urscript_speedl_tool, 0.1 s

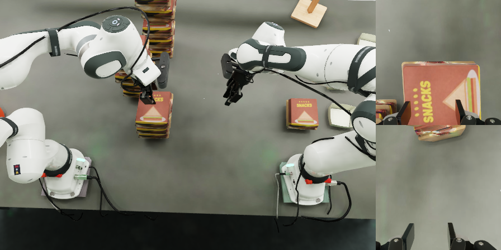R 164 1047 478, -36 85 -38, -3 40 92, 46. L -129 915 435, 17 98 -12, -6 -11 -99, 60. Camera 1242, 0 94 33, 100 0 0

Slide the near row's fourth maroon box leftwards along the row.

speedl(in_tool([-0.072, 0.025, -0.027, -0.01, 0.02, 0.03]), a=5) # right
rq_move(124) # right
speedl(in_tool([0.078, -0.008, 0.014, -0.03, 0.00, -0.03]), a=5) # left
rq_move(83) # left
